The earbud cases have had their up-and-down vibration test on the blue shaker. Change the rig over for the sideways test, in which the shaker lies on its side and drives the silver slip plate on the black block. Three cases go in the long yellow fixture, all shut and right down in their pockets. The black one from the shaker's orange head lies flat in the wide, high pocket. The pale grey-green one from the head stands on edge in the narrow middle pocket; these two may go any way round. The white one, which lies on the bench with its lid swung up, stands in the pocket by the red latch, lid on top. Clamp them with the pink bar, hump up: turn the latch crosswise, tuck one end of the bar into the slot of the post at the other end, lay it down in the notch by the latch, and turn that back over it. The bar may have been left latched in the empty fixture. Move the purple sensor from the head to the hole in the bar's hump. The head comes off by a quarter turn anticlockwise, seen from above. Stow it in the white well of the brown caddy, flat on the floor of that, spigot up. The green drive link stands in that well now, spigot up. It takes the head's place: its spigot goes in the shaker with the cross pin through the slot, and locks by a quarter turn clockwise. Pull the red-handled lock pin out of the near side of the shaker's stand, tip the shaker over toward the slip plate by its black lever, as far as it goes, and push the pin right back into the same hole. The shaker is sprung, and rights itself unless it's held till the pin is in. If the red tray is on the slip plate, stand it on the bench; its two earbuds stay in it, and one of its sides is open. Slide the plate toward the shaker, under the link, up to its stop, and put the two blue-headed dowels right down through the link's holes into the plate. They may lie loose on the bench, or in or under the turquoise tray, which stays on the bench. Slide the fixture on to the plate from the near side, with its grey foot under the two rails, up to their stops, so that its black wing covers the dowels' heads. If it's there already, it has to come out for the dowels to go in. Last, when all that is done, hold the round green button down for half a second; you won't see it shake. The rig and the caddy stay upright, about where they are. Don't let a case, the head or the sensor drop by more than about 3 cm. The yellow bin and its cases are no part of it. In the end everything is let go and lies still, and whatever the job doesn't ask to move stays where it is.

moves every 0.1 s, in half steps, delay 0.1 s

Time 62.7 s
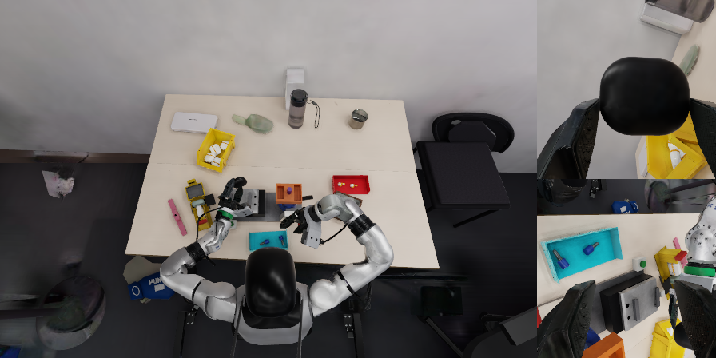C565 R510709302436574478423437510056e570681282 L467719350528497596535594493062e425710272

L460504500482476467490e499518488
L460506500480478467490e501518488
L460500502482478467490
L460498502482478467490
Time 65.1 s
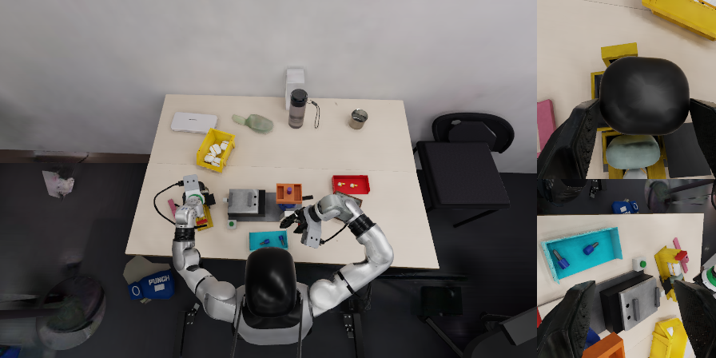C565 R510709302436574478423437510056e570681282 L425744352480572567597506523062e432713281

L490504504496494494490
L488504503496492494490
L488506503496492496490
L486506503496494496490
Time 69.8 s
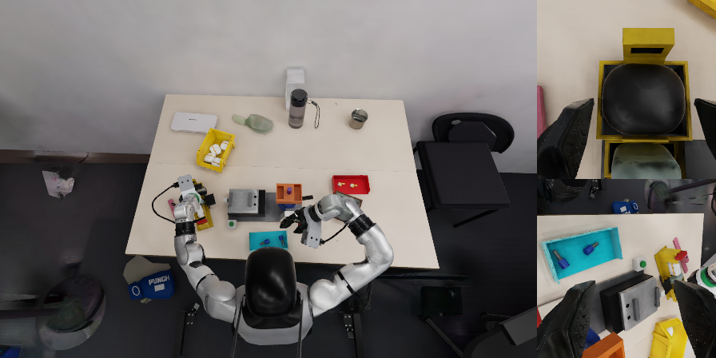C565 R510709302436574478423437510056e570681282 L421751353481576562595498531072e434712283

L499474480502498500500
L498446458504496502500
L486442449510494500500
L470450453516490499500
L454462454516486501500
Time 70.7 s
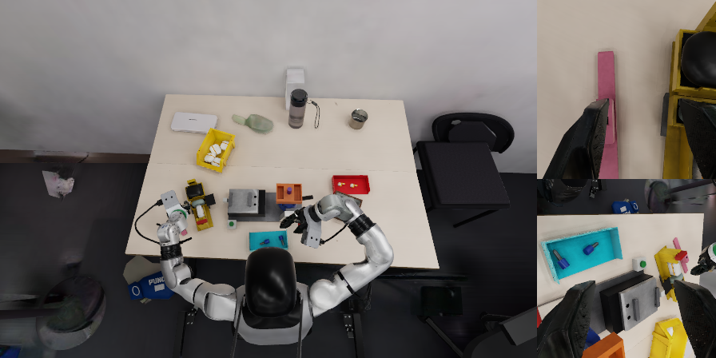C565 R510709302436574478423437510056e570681282 L407748335472573562590498544049e425717267

L479504479512496503487
L489510479512494507487
L495512482512494509493
L497504488512496507500
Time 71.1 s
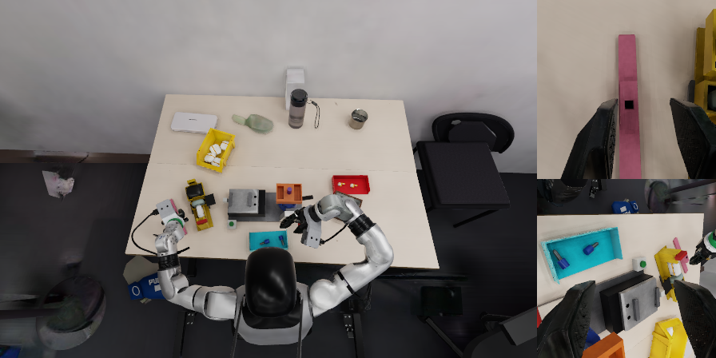C565 R510709302436574478423437510056e570681282 L406752330469570564589497546036e424720260

L493502488510496506500
L492500490510496506500
L494502492508496506500
L494502492508496506500
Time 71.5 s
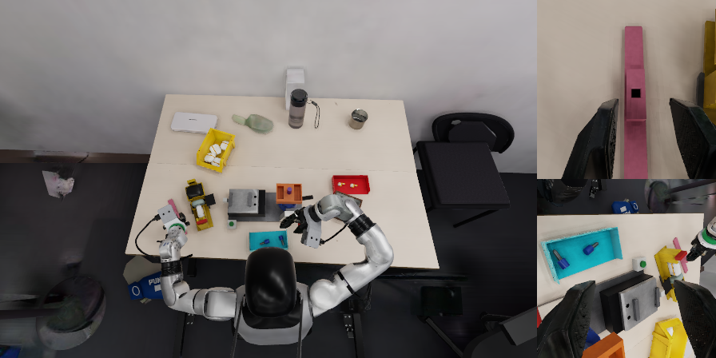C565 R510709302436574478423437510056e570681282 L405754328466567566588498548036e425723256

L492502490506496504500
L492502490506498504500
L494498494
L496496498
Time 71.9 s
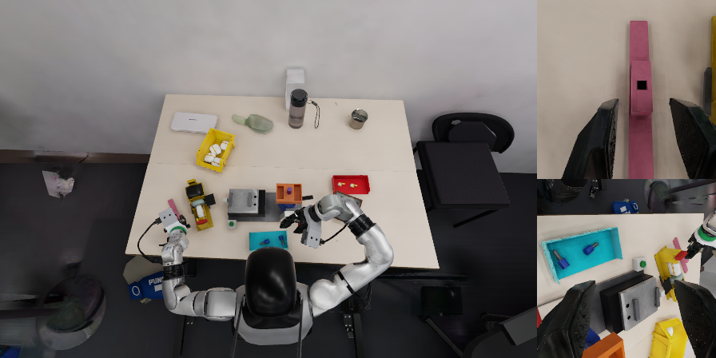C565 R510709302436574478423437510056e570681282 L405755326464565567587498548036e426724254

L496494500
L494496498
L494494498
L494496498
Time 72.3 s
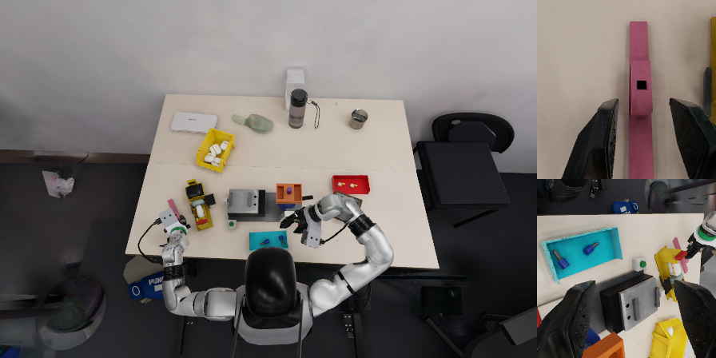C565 R510709302436574478423437510056e570681282 L405755327464564568587498548036e426724253

L496496500
L498496500
hold
hold
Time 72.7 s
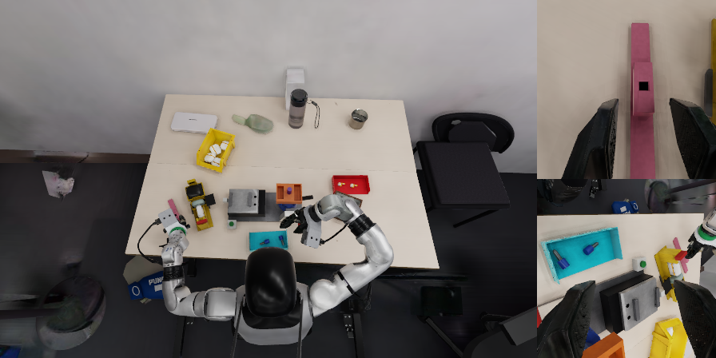C565 R510709302436574478423437510056e570681282 L405754327464564568587498549036e426724253

hold
hold
L494510510
L489518518498498502500
L487522519
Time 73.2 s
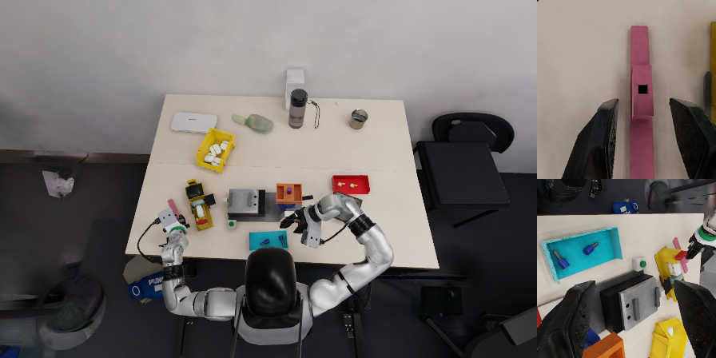C565 R510709302436574478423437510056e570681282 L404755328463563568587498549036e426724254

L489522514
L494522510
L493518512
L495518512
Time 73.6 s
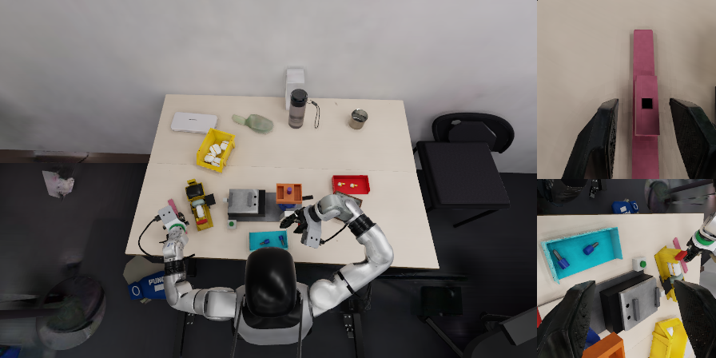C565 R510709302436574478423437510056e570681282 L402757331462563567587499549036e426724257

L498514510
L498514508
L498512510
L498512506
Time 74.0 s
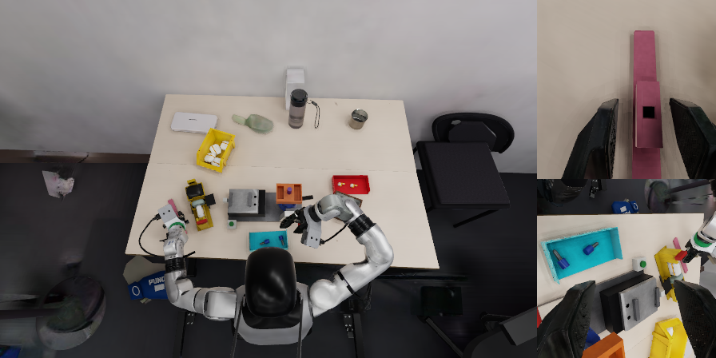C565 R510709302436574478423437510056e570681282 L401759332462564567587499550036e427724259

L500508504
L502506502498500500471
L504504502498500500471
L504504502498502500484
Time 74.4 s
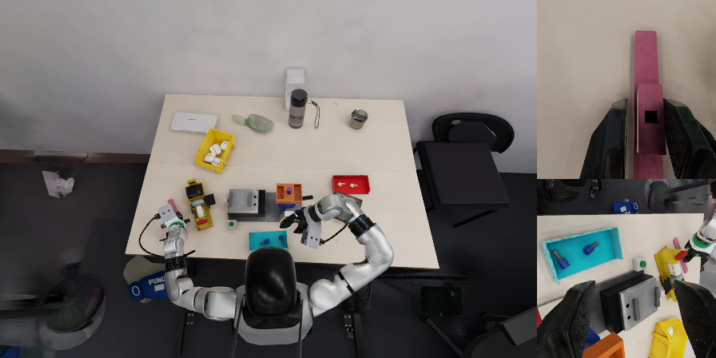C565 R510709302436574478423437510056e570681282 L401760333462564567587500550016e427724260

L504506500498502500492
L504504500498502498492
L502504500498500498492
L502504498
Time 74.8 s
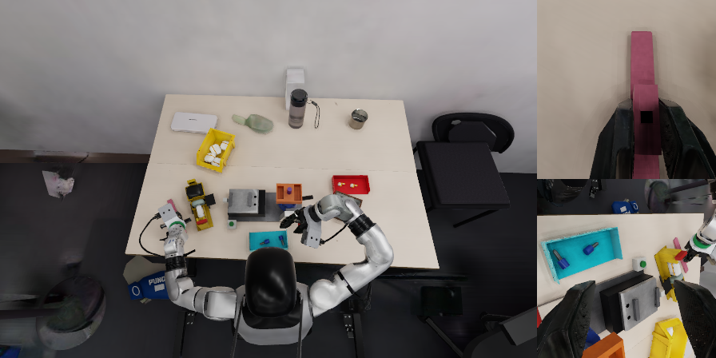C565 R510709302436574478423437510056e570681282 L401760333462564567587500549016e427724260

L502504498
L502504498
L502504498
L502504498
hold
L502504498
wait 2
L502484498
L502464500
L514438503496510498490
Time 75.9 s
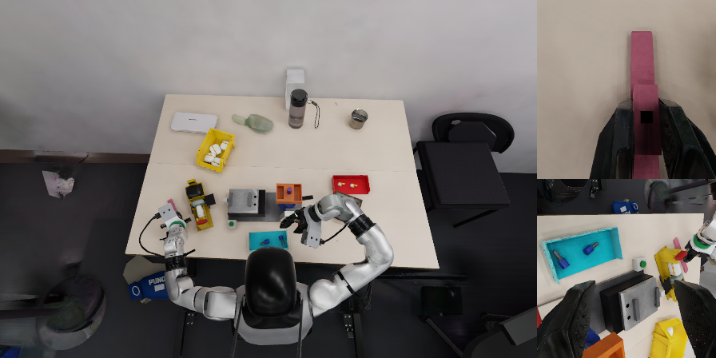C565 R510709302436574478423437510056e570681282 L401759332463566565587500549016e426723261

L524414511496518498490
L545392520492528498490
L563392519488534495490
L573408517484536493490
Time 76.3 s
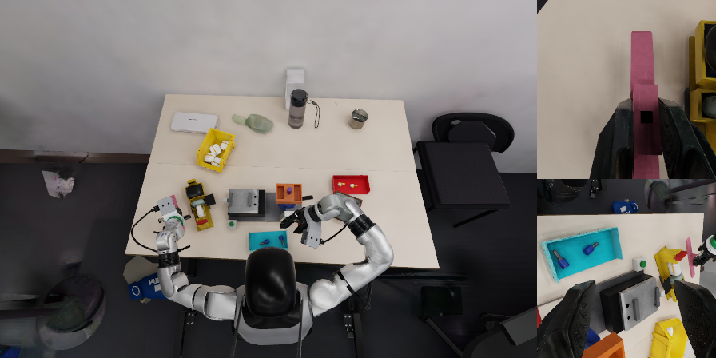C565 R510709302436574478423437510056e570681282 L408743335474571566594501535016e424715265

L577430514480536493490
L553474516482528493490
L525506517486518495490
L501520518492508500490
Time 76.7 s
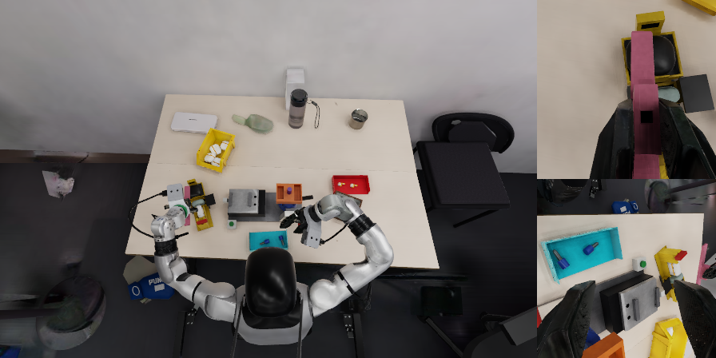C565 R510709302436574478423437510056e570681282 L420736337492578561599499515016e425707273

L497510522498504502490e502478510
L497504524502502502490e502478508
L499500522504502500490
L503500522504504498490
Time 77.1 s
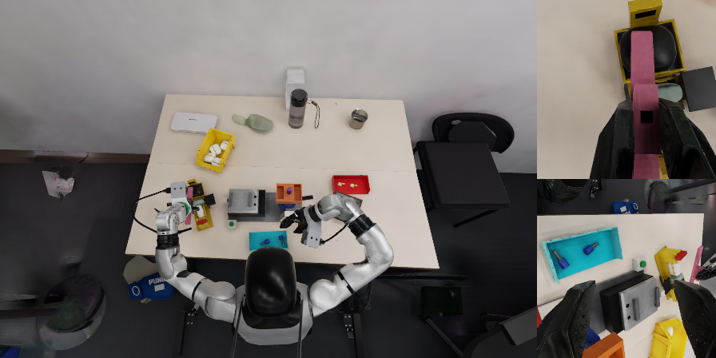C565 R510709302436574478423437510056e570681282 L421740339493581558599500511016e425705275

L499494524504502500490
L497494524504502500490
L495492520
L491490514506498502490
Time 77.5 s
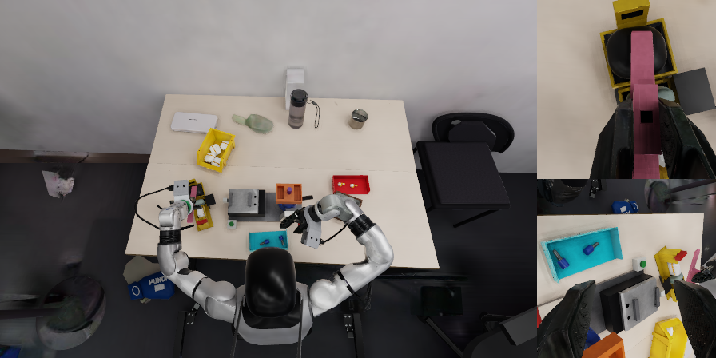C565 R510709302436574478423437510056e570681282 L422741341496582557600499508016e426704277

L493488512506498502490
L494488510506498500490
L494488510506498500490
L494488510506498500490
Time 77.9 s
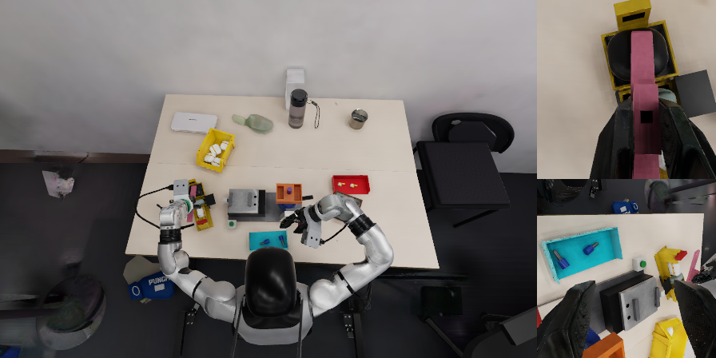C565 R510709302436574478423437510056e570681282 L422741342496582557600499508016e427703277

L496488508506498502490
L498488508506500502490
L500490506
L502494504
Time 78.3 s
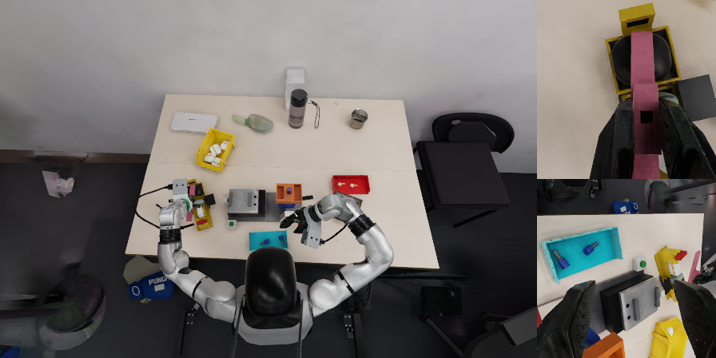C565 R510709302436574478423437510056e570681282 L421740343495581558600500509016e427703277

L500496502
hold
hold
hold
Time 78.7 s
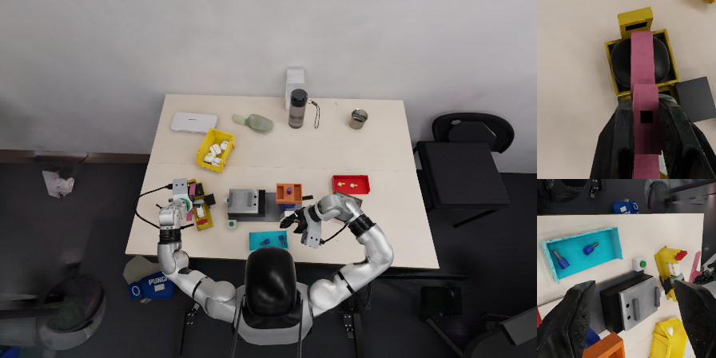C565 R510709302436574478423437510056e570681282 L421740343495581559600500509016e427703277

hold
L500502502502500500490
L500506506504500498490
L498506508
L498504508
L496506504
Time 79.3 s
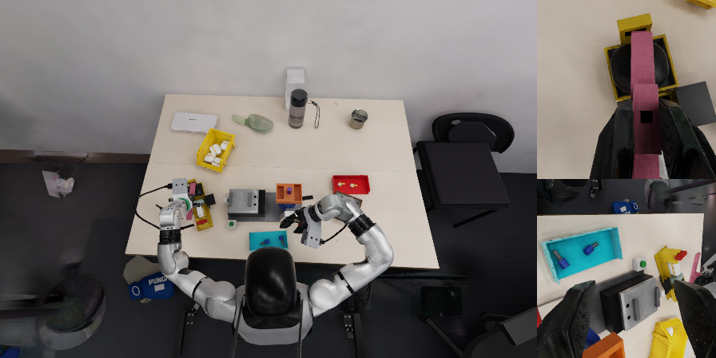C565 R510709302436574478423437510056e570681282 L421740344496579561600499508016e427704277

L496506506
L494504502
L490502500502500500490
L488502497
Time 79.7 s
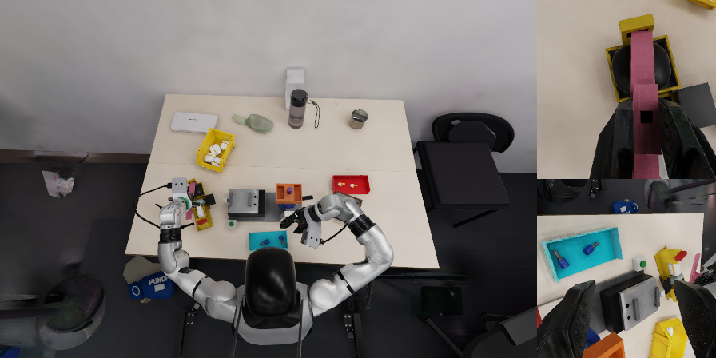C565 R510709302436574478423437510056e570681282 L421740344497579561600498508016e427703277

L486500495504500502490
L492500498
hold
L502504504506494500490
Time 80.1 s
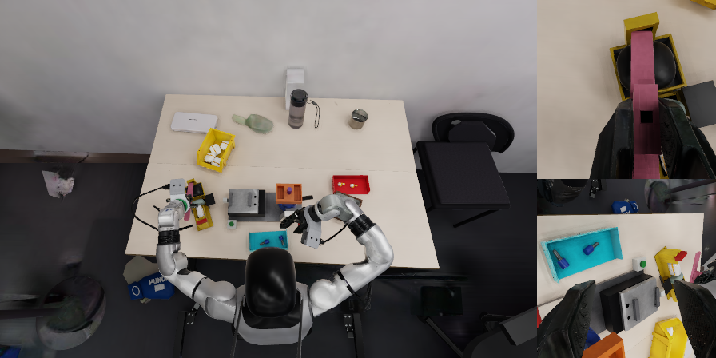C565 R510709302436574478423437510056e570681282 L419740344496579562600499508016e426704276

L504506506510490500490
L508506508512484501490
L512502509512482501490
L516502509510482500490
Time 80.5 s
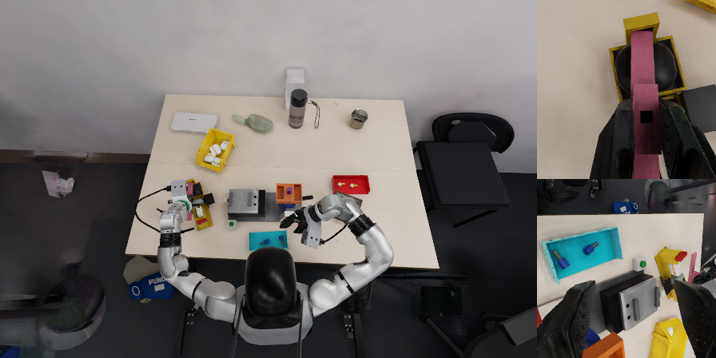C565 R510709302436574478423437510056e570681282 L419742345489575565599500516016e426708275

L516502507510482500490
L516502505510482498490
L518502505510482498490
L516502505510484500490
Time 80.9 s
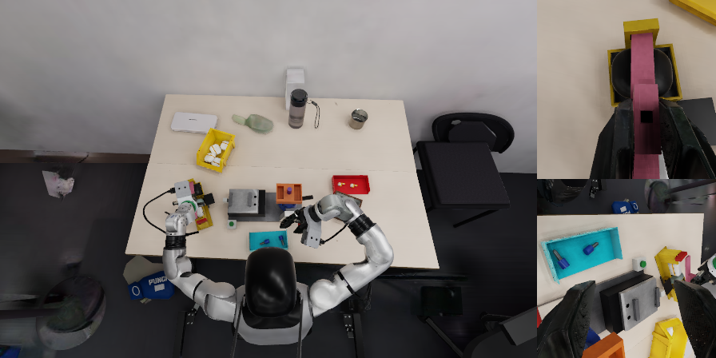C565 R510709302436574478423437510056e570681282 L421743346480571568596501527016e427713274

L514504503512488501490
L512502501510494500490
L510500502506498498490
L508498502
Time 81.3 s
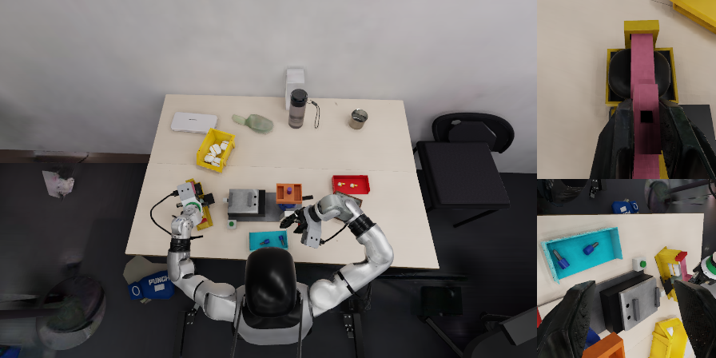C565 R510709302436574478423437510056e570681282 L423744346475567570595501533016e428716273

L506500502
L506500500
L506500500
L506500500
hold
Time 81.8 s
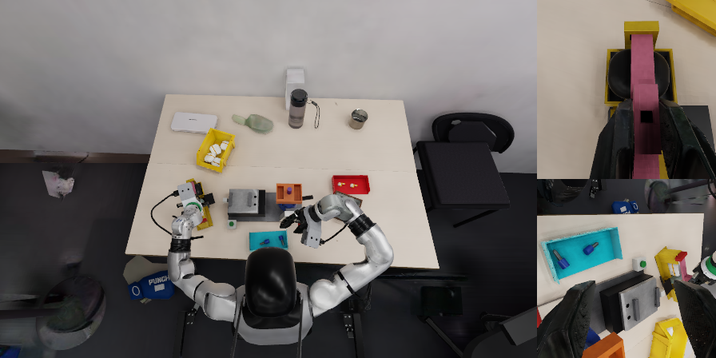C565 R510709302436574478423437510056e570681282 L423743346476567570595500533016e428717273

hold
hold
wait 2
L500494500492500498490
L500488498484500495490
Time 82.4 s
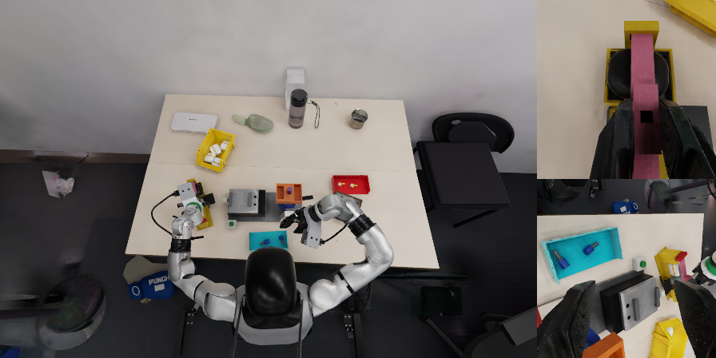C565 R510709302436574478423437510056e570681282 L424743346477568570595499532016e428716274

L498484492478500493490
L497486484476498493490
L491492482476510495490
L489498483478522497490
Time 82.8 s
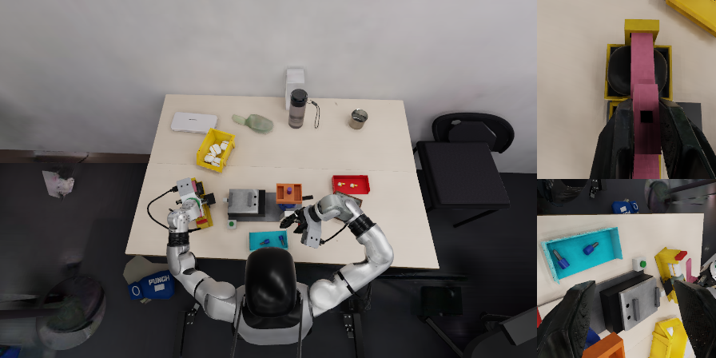C565 R510709302436574478423437510056e570681282 L425739345482576562595498530016e429711278

L487504485484518499490
L483516485484520503490
L482514489488528501490
L476510491488526503490
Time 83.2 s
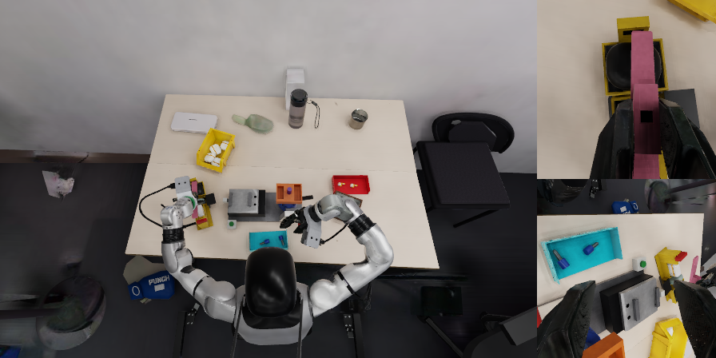C565 R510709302436574478423437510056e570681282 L424737345493579561599497515016e428705279

L482516489490514504490
L486514491492502504490
L488508491
L490506494
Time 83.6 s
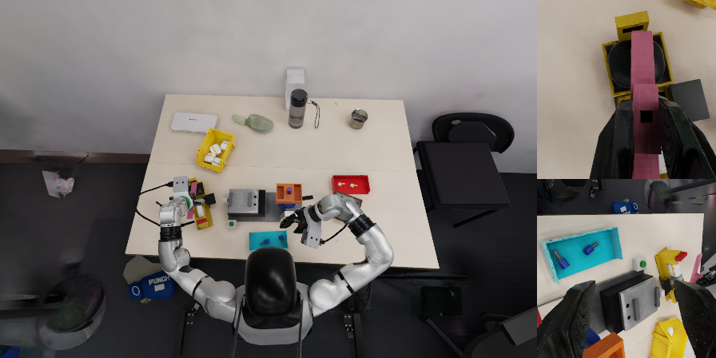C565 R510709302436574478423437510056e570681282 L422739344497581559600498508016e428702279

L490506494
L492506494
L492506494
L494504496
L496502498
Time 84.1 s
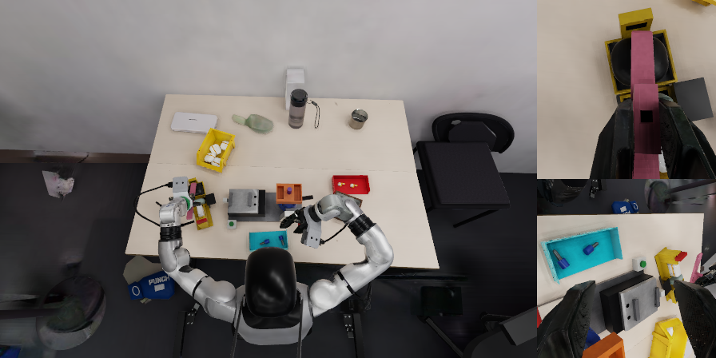C565 R510709302436574478423437510056e570681282 L422739344496582558600499509016e428702279

L496502498
hold
hold
hold
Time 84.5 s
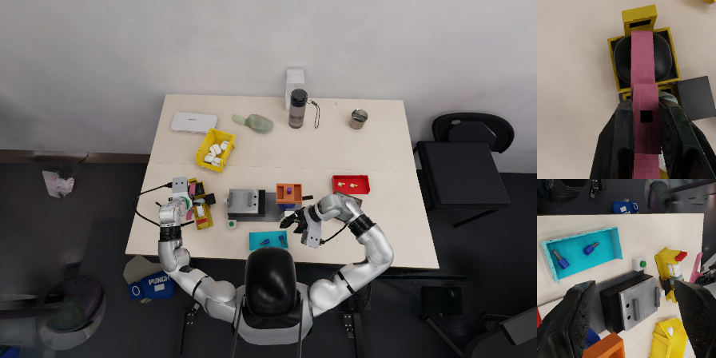C565 R510709302436574478423437510056e570681282 L421739343495582557600499509016e428702279

hold
L502502504500504500490
L502506508498506500490
L500506510500506500490
L500506510
L502504510
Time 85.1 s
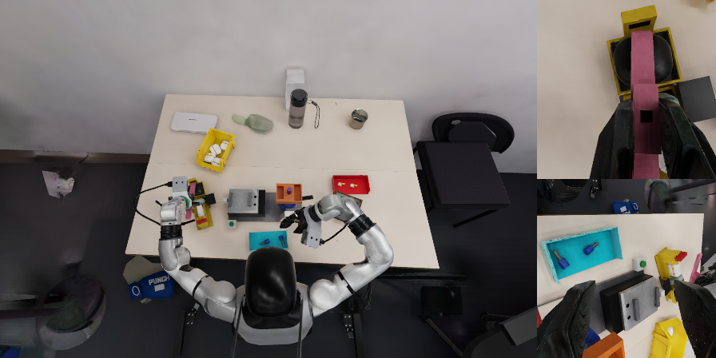C565 R510709302436574478423437510056e570681282 L421740344497582556600499507016e428701280

L500500510
L498498508
L494498504
L492498502502502500490
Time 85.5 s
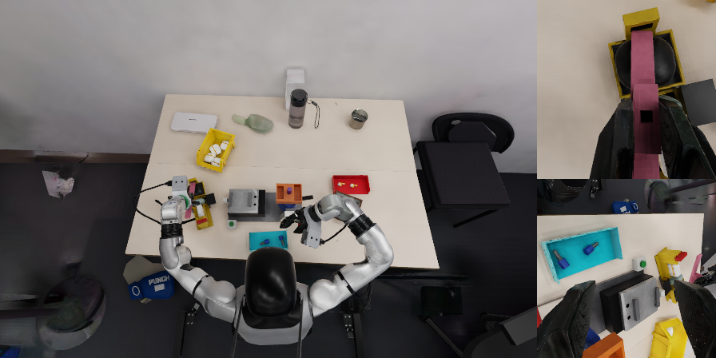C565 R510709302436574478423437510056e570681282 L420741345497583556600499507016e428701280

L490496500
L492496500
L496498502
L502502506508496500490
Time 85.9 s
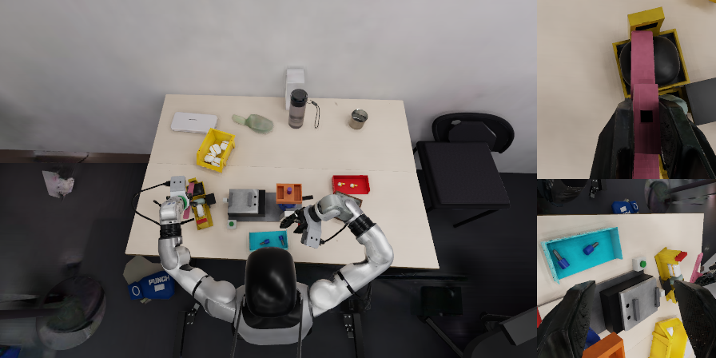C565 R510709302436574478423437510056e570681282 L419740345497582557600499506016e428701280

L504506508514490503490
L517502513516488499490
L525494515516488497490
L529494515514486497490
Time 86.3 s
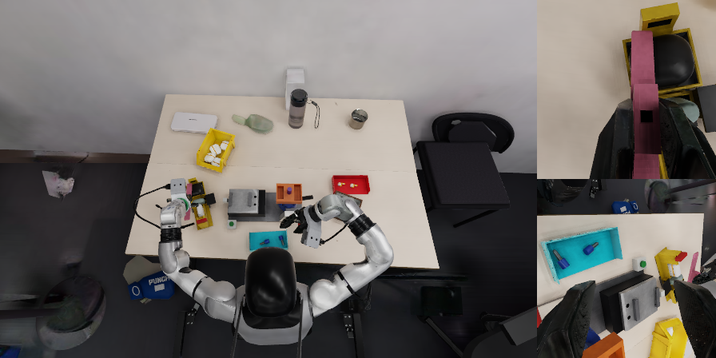C565 R510709302436574478423437510056e570681282 L418743345490579560599502514016e427705278

L529494513512484497490
L528496511512484497490
L526496509512484497490
L524498509514488499490
